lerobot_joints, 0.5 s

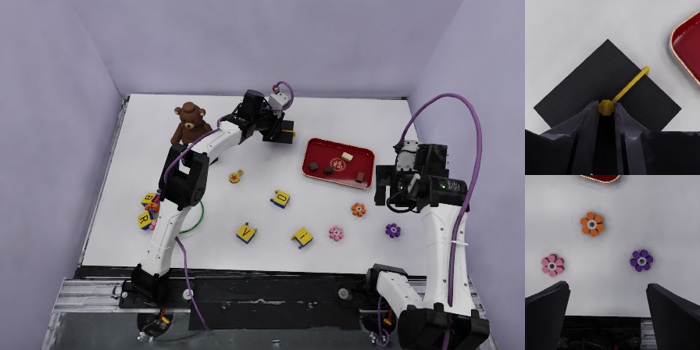R joints -11 56 62 -63 -5 -8, 210 -334 196, 55 -2 -84, -2 -100 1, 69. L joints -28 140 115 -9 20 11, 544 -48 80, 53 -67 -53, -78 -62 1, 14. Camera -172 12 949, 52 0 -86, -1 -100 0
{"right_j1.pos": -11.2, "right_j2.pos": 56.1, "right_j3.pos": 61.7, "right_j4.pos": -63.0, "right_j5.pos": -5.3, "right_j6.pos": -8.4, "right_grip.pos": 80, "left_j1.pos": -28.4, "left_j2.pos": 140.1, "left_j3.pos": 115.4, "left_j4.pos": -8.8, "left_j5.pos": 20.0, "left_j6.pos": 11.5, "left_grip.pos": 16}

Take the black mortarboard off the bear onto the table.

{"right_j1.pos": -11.2, "right_j2.pos": 57.9, "right_j3.pos": 61.7, "right_j4.pos": -59.5, "right_j5.pos": -6.4, "right_j6.pos": -8.7, "right_grip.pos": 80, "left_j1.pos": -28.3, "left_j2.pos": 141.5, "left_j3.pos": 111.8, "left_j4.pos": -1.4, "left_j5.pos": 17.6, "left_j6.pos": 9.8, "left_grip.pos": 0}
